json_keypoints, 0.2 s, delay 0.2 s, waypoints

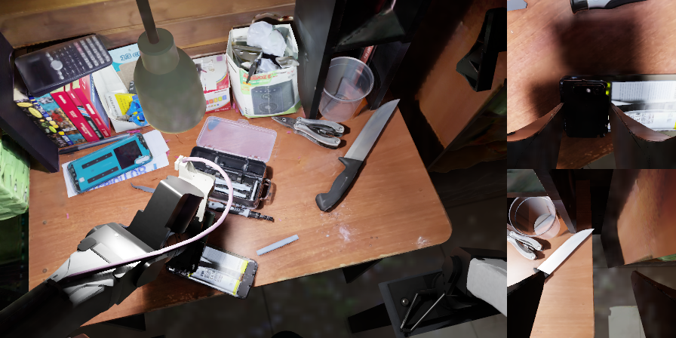R 276 -360 300, 82 -1 -57, -3 -100 -1, 87. L 177 135 39, 38 -27 -89, -55 -83 2, 43. Camera -23 57 762, 40 -9 -91, -22 -98 0
{"right": {"points": [177.0, -358.2, 367.8, 277.1, -306.2, 300.5, 274.5, -413.1, 298.9]}, "left": {"points": [132.0, 167.5, 145.7, 160.0, 109.0, 39.9, 194.8, 161.5, 38.8]}}

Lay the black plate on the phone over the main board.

{"right": {"points": [177.0, -358.1, 367.9, 277.3, -306.2, 300.8, 274.6, -413.1, 299.2]}, "left": {"points": [134.4, 165.9, 136.7, 162.6, 116.7, 27.8, 190.9, 159.4, 27.9]}}
